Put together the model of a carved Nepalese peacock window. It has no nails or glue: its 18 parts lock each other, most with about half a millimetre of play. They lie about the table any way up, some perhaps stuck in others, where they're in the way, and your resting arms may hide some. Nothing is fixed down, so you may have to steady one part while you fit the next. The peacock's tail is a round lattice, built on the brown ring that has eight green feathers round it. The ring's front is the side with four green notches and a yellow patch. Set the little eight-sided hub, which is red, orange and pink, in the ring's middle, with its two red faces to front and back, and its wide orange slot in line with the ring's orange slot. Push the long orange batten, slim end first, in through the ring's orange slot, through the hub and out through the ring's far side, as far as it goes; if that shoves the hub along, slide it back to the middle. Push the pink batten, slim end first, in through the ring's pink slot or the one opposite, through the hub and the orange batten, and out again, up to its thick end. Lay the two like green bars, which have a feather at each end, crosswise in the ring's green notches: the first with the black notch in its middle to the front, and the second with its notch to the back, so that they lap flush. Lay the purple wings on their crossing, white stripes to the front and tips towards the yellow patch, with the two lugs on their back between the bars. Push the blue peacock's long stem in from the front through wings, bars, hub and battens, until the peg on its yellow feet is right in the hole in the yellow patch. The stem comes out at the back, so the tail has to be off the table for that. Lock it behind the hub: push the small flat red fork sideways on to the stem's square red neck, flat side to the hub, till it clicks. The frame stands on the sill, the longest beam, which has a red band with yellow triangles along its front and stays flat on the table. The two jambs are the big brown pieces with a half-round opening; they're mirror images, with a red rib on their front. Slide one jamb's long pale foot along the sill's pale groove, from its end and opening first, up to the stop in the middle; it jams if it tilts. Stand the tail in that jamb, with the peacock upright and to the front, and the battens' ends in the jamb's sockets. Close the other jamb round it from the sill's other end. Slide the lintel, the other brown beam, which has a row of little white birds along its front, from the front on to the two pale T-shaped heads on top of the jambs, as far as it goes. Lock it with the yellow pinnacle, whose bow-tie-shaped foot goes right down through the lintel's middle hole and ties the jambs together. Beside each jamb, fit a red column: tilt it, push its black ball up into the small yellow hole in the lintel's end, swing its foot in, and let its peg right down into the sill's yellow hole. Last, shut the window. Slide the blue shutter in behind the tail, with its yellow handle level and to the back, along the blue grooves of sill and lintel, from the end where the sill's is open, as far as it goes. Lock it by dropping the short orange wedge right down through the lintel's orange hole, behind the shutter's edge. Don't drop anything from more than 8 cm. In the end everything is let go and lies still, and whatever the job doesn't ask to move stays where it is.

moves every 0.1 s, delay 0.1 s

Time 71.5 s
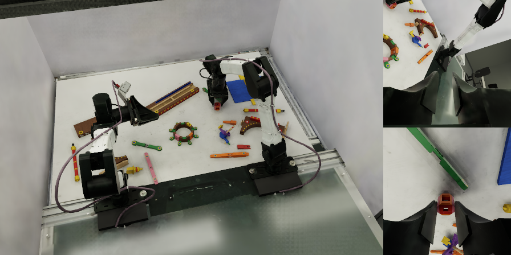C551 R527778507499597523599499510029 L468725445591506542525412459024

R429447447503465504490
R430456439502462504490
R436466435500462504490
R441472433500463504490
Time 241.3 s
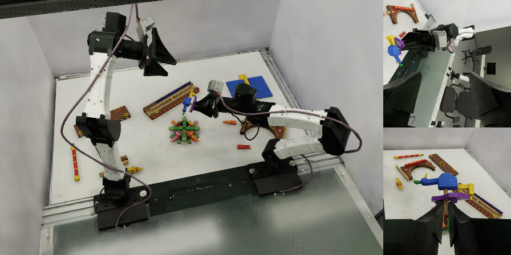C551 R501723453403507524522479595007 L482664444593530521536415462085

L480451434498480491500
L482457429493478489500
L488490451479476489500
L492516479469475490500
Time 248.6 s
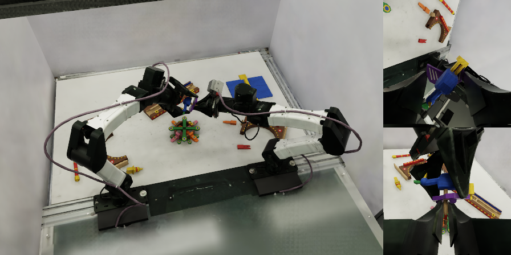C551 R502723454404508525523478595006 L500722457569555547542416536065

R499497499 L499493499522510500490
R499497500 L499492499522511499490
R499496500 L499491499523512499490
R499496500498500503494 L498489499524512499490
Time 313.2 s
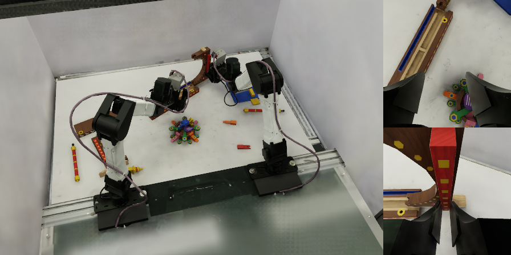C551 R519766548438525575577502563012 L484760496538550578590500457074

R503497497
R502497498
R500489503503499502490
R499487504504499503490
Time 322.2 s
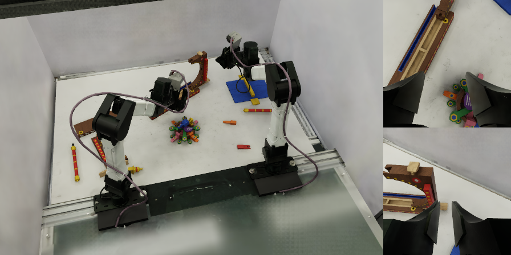C551 R530737544430514570570500571010 L484760496538550578590500457074

R498508521497481505500
R502519525497479506500
R505526529499478506500
R506543528501477506500
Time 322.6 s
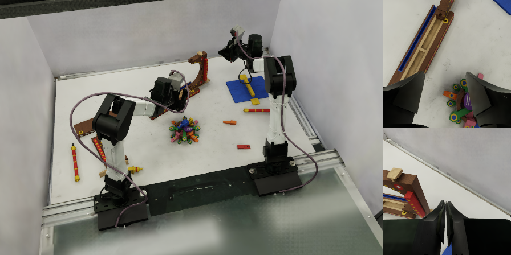C551 R532739556420510560560501580000 L484760496538550578590500457074

R506558523501476505500
R495569506501475504500
R485572494501476504500
R470557476502479503500
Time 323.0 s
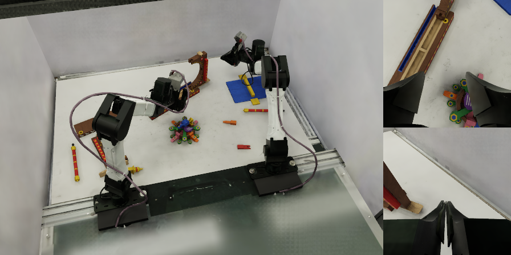C551 R536760567411507546546501589000 L484760496538550578590500457074

R458541467502482502500
R454517463502486502500
R450506460501488501500
R458506462498491501500
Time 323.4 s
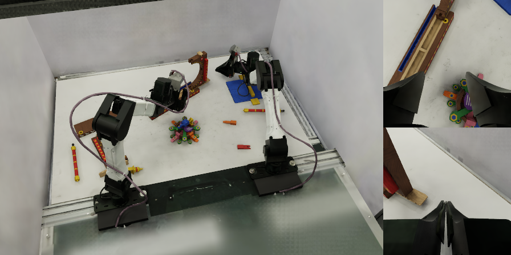C551 R528773562406504535535498594000 L484760496538550578590500457074

R469502468496494501500
R482495479497497501500
R490490487497498501500
R493487492
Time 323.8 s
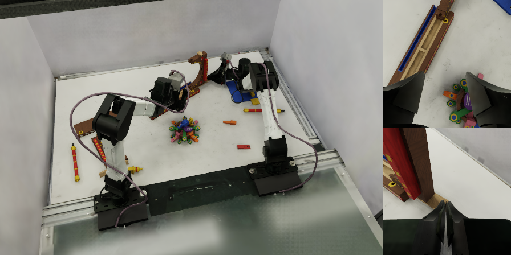C551 R519778553404504528528499596000 L484760496538550578590500457074

R494487493497499501500
R494487493497499501500
R494487493497499501500
R495488494
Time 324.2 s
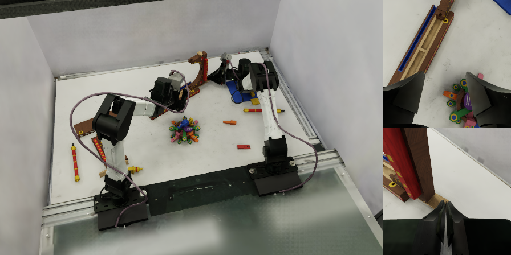C551 R519777553404504529529499596000 L484760496538550578590500457074

R496490496
R496496496
R498504496
R499508497
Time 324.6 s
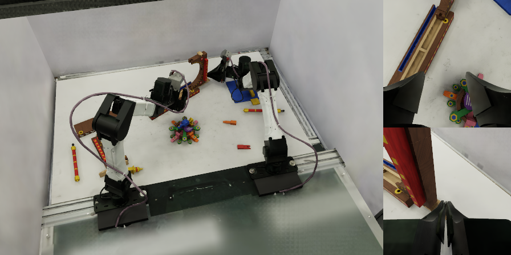C551 R518773553404503528528499596000 L484760496538549578590500457074

R500507499
R501505500
R501505500
R501504500
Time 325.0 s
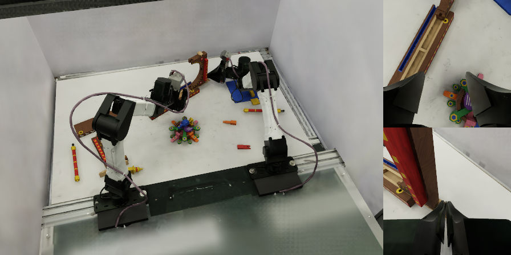C551 R518773552404503528528501596000 L484760496538549578590500457074

R500503500
R500503500
R500503500
R500503500
R500503500
R500503500
R500503500
R500503500
R500503500
R500502500
R497503498
R494503496
R491503493
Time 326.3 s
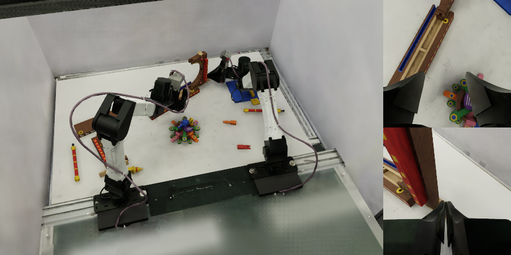C551 R518774552404504528528501596000 L484760496538549578590500457074

R489503491
R486503489
R485499489
R481496486
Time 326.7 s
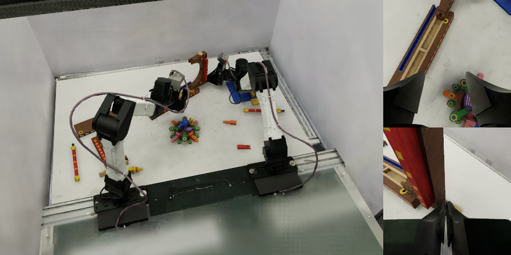C551 R515776549404505528528503596000 L484760496538549578590500457074

R477493482
R470491476502498501500
R464488470502496501500
R456488464501493501500
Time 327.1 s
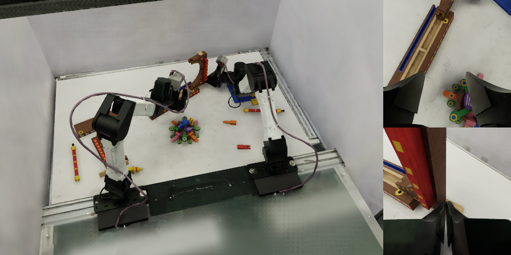C551 R514778549407505537537501593000 L484760496538549578590500457074

R450488459500490501500
R452488460500488501500
R459489463499489501500
R473490472499492501500
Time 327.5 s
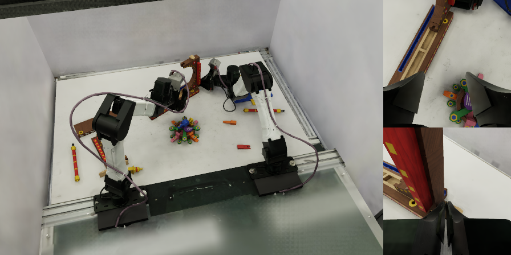C551 R504777542406505534534500594000 L484760496538549578590500457074

R482490479499495501500
R484489480499495502500
R482489479499495502500
R480490477499494502500
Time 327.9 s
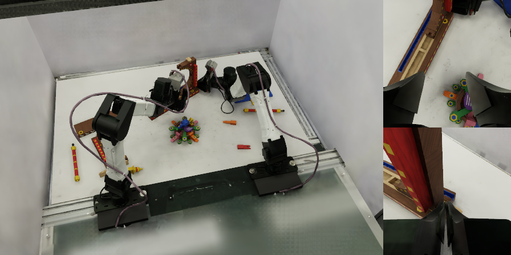C551 R501777540406505535535500594000 L484760496538549578590500457074

R478489475499493501500
R475489473498492501500
R473489471498491501500
R473489471498489502500
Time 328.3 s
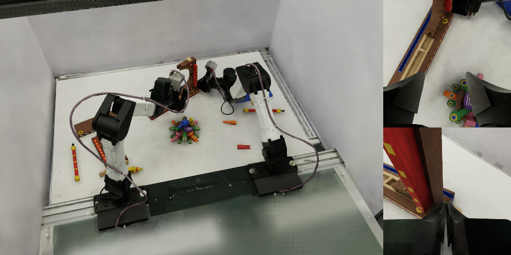C551 R502777541408505538538499592000 L484760496538549578590500457074

R473489471498489502500
R473489470499488502500
R473490470499488502500
R474489470499487502500
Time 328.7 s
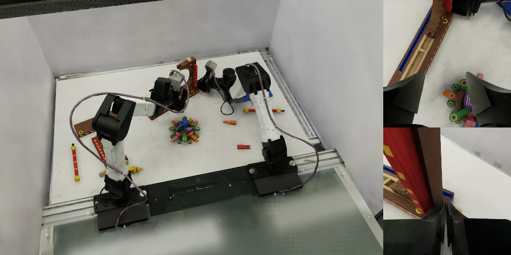C551 R501777541408505540540499592000 L484760496538549578590500457074

R474489470498487502500
R475490471498487502500
R478490473498488501500
R480491474498488501500
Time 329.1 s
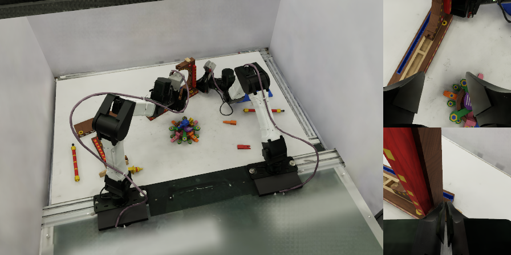C551 R500777540408505539539499592000 L484760496538549578590500457074

R481492475498488501500
R482492476498489501500
R490493485499492501500
R502495497
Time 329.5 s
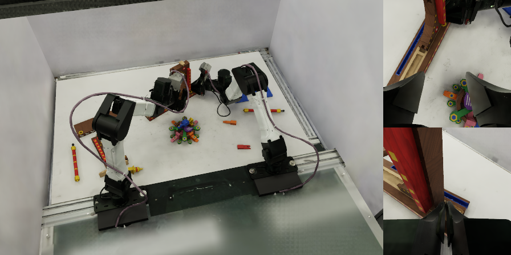C551 R493776532404504529529501596000 L484760496538549578590500457074

R510496508
R510496508
R508496509
R506496509502503500500
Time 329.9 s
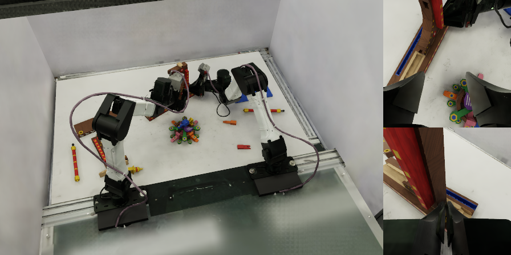C551 R492776530403505525526503597000 L484760496538549578590500457074

R505496509502504500500
R505496509502504500500
R504497509502504500500
R504498509502504500500
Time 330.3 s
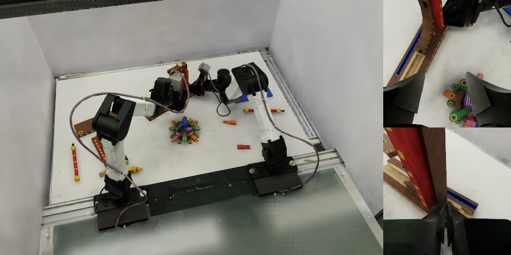C551 R493775530403505525525503597000 L484760496538549578590500457074

R504500508502504500500
R503500506502503500500
R501500505502503500500
R500500504
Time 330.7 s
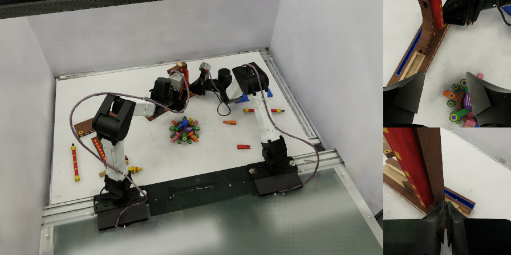C551 R494775531404505526526503596000 L484760496538549578590500457074

R500500503
hold
hold
hold
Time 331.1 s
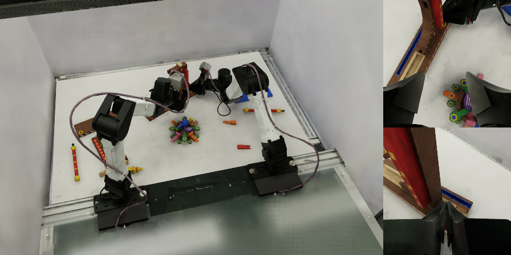C551 R494775532404505528528502596000 L484760496538549578590500457074

hold
hold
hold
R499502499
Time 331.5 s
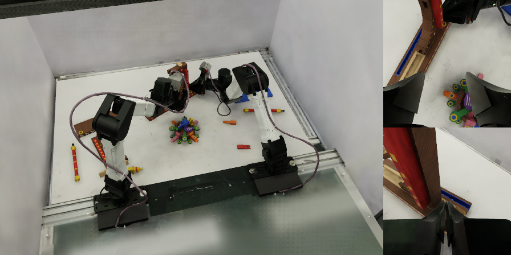C551 R494774532404504528528501596000 L484760496538549578590500457074

R499502499
R499502499
R499502499 L504492497496499498500
R500502499 L508485494492497496500
R499502499 L517475483482491491500
R500502499 L526465474475485487500
R500502499 L532469458465478485500
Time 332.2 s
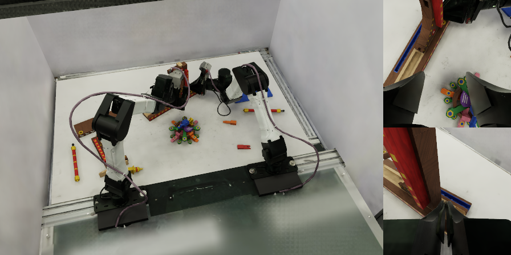C551 R494774533404504528528501596000 L485756495536554576592493461074

R500502499 L533483444457472485500
L525507435451465489500
R500502499 L518525430448459494500
L512543431448454502460
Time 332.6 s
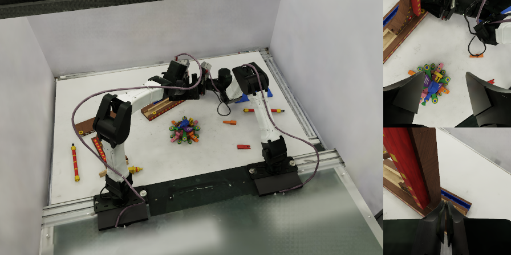C551 R494774533404504528528501596000 L500743482532572562593465492074

L508554431450450508460
L502563435457447515460
L497567439464445520487
L490568453474454521492
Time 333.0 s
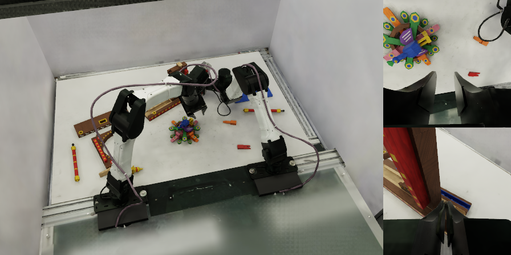C551 R494774533404504528528501596000 L507756468511592538589474537027

L485566467482463520500
L481552481490475516500
L481540491495485512500
L483526492497492509500
